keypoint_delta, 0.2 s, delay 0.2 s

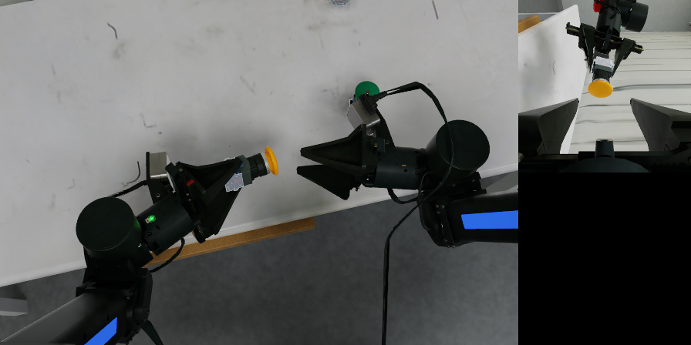R 65 630 211, -100 1 7, -1 -100 2, 71. L -31 635 196, 77 13 62, 6 96 -27, 42. Camera 817, 0 95 30, 100 0 0

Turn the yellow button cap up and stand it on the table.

R499500500499494497501503498 L501495499499454509504535485
